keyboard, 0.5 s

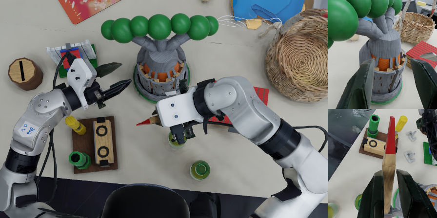R -10 697 153, -75 66 -10, -29 -18 94, 14. L -87 720 256, 83 20 52, 55 -14 -82, 39. Camera 917, 0 97 24, 100 0 0

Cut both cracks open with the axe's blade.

R> d11 r18 w23 k9 e12 j7 x13 L> d53 r30 s57 i9 e28 l9 x1
